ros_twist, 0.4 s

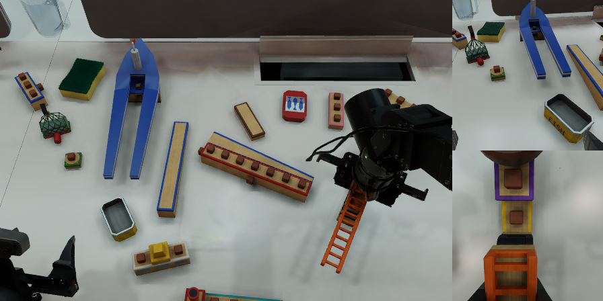R 365 -235 82, 23 -11 -97, -43 -90 0, 31. L 240 278 122, 95 -11 -28, -11 -99 0, 89. Camera -3 -8 719, 57 2 -82, 3 -100 0

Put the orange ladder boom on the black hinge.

right_twist: {linear: {x: 0.001, y: 0.000, z: -0.014}, angular: {x: 0.00, y: 0.00, z: 0.00}}
right_gripper: {position: 0.000}
left_twist: {linear: {x: 0.000, y: 0.000, z: 0.000}, angular: {x: 0.00, y: 0.00, z: 0.00}}
left_gripper: {position: 0.089}
